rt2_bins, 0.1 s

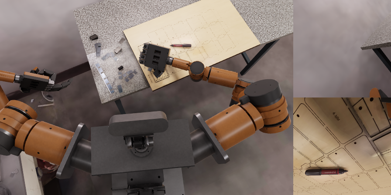R 471 -90 37, 37 -17 -91, -81 -54 -22, 43, tips -92 -78 145, -99 -119 151, -75 -136 150, -37 -90 44, -19 -109 35. L 438 516 94, 94 2 -35, 1 -100 -1, 151, tips -94 46 167, -183 208 115, -159 231 111, -37 91 43, -19 109 34. Camera -159 -22 1264, 31 -1 -95, -9 -100 -1

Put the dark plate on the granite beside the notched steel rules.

0 126 128 128 128 129 124 183 128 128 128 128 128 128 128 128 128 128 128 128 128 128 128 128 128 128 128 128 128 0 128 128 128 128 128 128 128 128 128 128 128 128 128 128 128
